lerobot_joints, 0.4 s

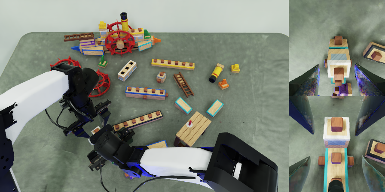R joints 64 115 66 3 16 14, 271 125 31, 52 46 -71, 67 -74 1, 73. L joints -20 109 83 -70 12 -62, 298 152 65, -20 -17 -96, 68 -73 -1, 52. Camera -7 -8 715, 57 0 -82, 1 -100 0
{"right_j1.pos": 63.8, "right_j2.pos": 115.1, "right_j3.pos": 66.1, "right_j4.pos": 3.1, "right_j5.pos": 16.1, "right_j6.pos": 14.0, "right_grip.pos": 83, "left_j1.pos": -20.1, "left_j2.pos": 109.5, "left_j3.pos": 83.4, "left_j4.pos": -70.0, "left_j5.pos": 12.4, "left_j6.pos": -61.9, "left_grip.pos": 59}

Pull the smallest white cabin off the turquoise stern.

{"right_j1.pos": 63.5, "right_j2.pos": 117.4, "right_j3.pos": 66.0, "right_j4.pos": 5.6, "right_j5.pos": 15.7, "right_j6.pos": 14.1, "right_grip.pos": 82, "left_j1.pos": -20.2, "left_j2.pos": 110.2, "left_j3.pos": 81.2, "left_j4.pos": -66.5, "left_j5.pos": 12.3, "left_j6.pos": -62.1, "left_grip.pos": 59}
